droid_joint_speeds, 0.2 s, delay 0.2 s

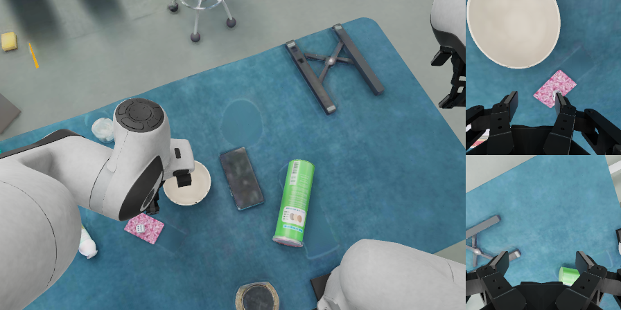R joints -35 -30 2 -145 1 115 31, 321 -461 315, 0 0 -100, -94 34 0, 85. L joints -40 -6 18 -158 18 144 11, 336 135 105, -6 19 -98, -100 5 7, 48. Camera 83 17 891, 35 -11 -93, -29 -96 0

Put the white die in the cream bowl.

[0.00, 0.00, 0.00, 0.00, 0.00, 0.00, 0.00, 0.00, 0.11, -0.08, -0.05, -0.16, 0.28, 0.10, -0.17, 0.44]
